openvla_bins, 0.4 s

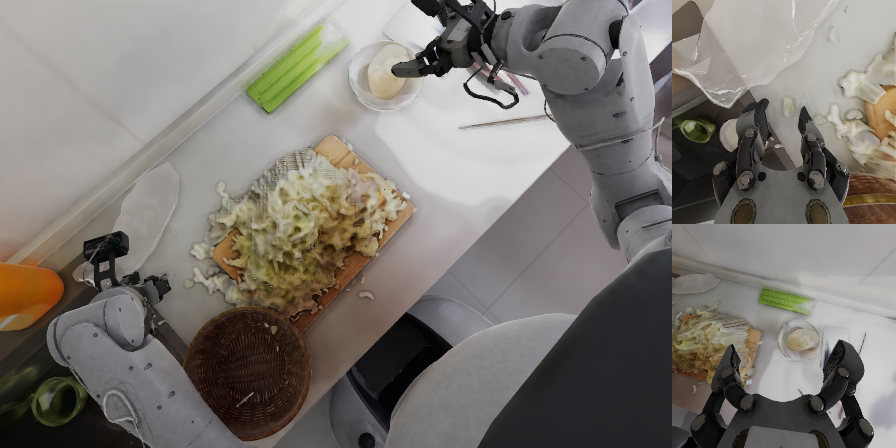R 116 -286 660, -71 -29 64, 51 -85 17, 121. L -356 115 833, -12 -13 98, 95 -32 7, 38. Camera 1064, 0 -20 -98

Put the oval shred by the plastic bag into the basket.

128 128 128 128 128 128 255 134 130 133 129 128 128 81
